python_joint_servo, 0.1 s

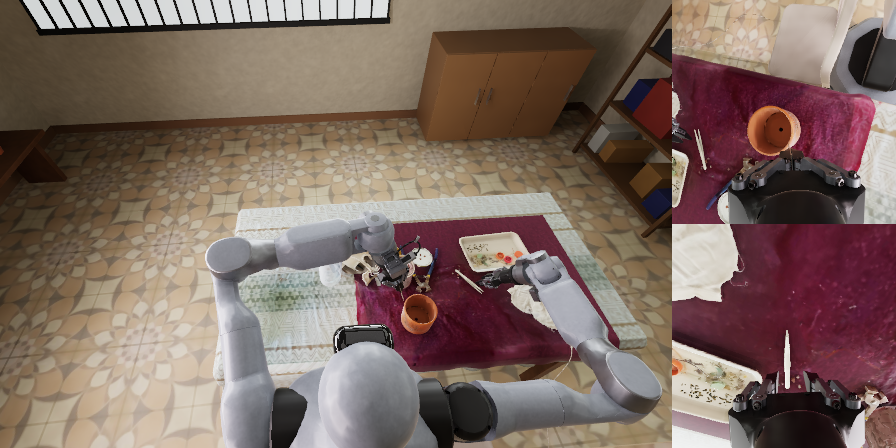R joints -145 -2 101 82 -129 33 44, 476 -531 66, 40 25 -88, -53 85 0, 34. L joints -48 -78 63 -92 -27 5 71, 363 -179 243, -9 -33 -94, -29 91 -29, 2. Camera -116 49 1173, 63 -4 -77, -7 -100 -1
right.servo_j([-2.528, -0.033, 1.765, 1.431, -2.248, 0.582, 0.766])
right.gripper.move(0.034)
left.servo_j([-0.839, -1.363, 1.094, -1.600, -0.475, 0.086, 1.241])
left.gripper.move(0.002)

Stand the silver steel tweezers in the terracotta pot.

right.servo_j([-2.531, -0.043, 1.762, 1.412, -2.250, 0.581, 0.771])
left.gripper.move(0.000)
